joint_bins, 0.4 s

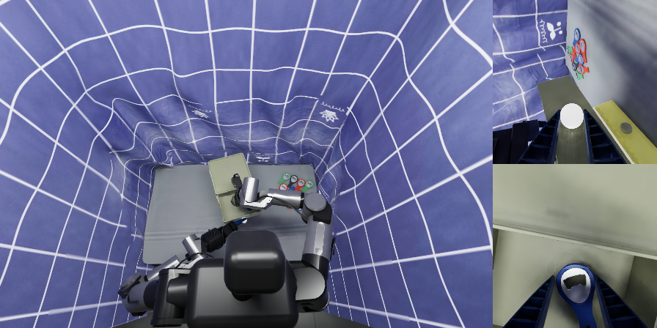R joints -83 -38 76 -96 114 -73 142, 411 -4 171, 24 13 -96, 48 -88 0, 49. L joints -1 45 -44 -129 -157 -22 6, 301 -8 176, 52 -76 -38, -10 39 -92, 27. Camera 15 3 1351, 46 -3 -89, -2 -100 2

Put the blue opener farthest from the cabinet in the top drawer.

130 129 129 129 130 130 128 18 128 128 128 128 128 128 128 0
